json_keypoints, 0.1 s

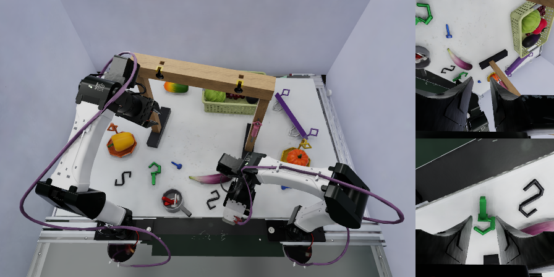R 90 -101 52, -33 14 -93, 38 93 1, 39. L 282 178 302, 42 -17 -89, 80 -40 45, 30. Camera -172 21 944, 51 -1 -86, 0 -100 1
{"right": {"points": [129.4, -118.4, 163.9, 78.6, -128.3, 51.7, 100.8, -74.1, 52.2]}, "left": {"points": [231.5, 197.4, 409.4, 301.8, 167.6, 313.5, 261.9, 187.4, 291.1]}}

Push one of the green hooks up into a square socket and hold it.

{"right": {"points": [126.8, -117.0, 152.4, 75.1, -126.8, 40.7, 97.6, -73.2, 40.7]}, "left": {"points": [231.5, 197.6, 409.3, 301.4, 168.0, 313.2, 262.4, 187.4, 291.2]}}
